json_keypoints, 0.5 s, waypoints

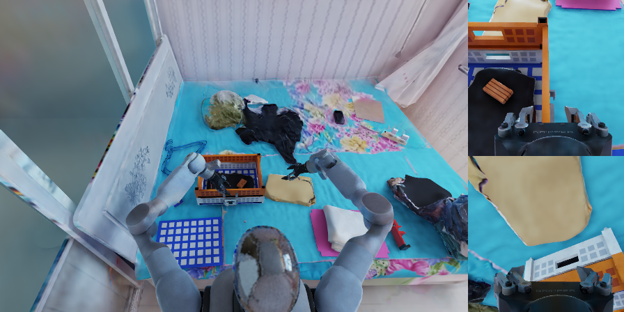R 701 -249 168, 35 54 -76, -84 55 0, 82. L 594 79 163, 0 -55 -83, -100 0 1, 50. Camera -120 66 1236, 67 -1 -74, -2 -100 0
{"right": {"points": [658.6, -313.4, 259.6, 743.9, -276.8, 168.1, 658.2, -220.8, 167.7]}, "left": {"points": [594.8, 145.1, 262.9, 559.0, 78.8, 163.1, 629.4, 79.0, 162.5]}}

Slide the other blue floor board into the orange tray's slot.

{"right": {"points": [658.4, -313.4, 259.6, 744.2, -277.1, 168.0, 657.7, -220.5, 167.7]}, "left": {"points": [510.8, 188.9, 339.9, 458.0, 133.8, 234.5, 557.9, 141.0, 228.5]}}
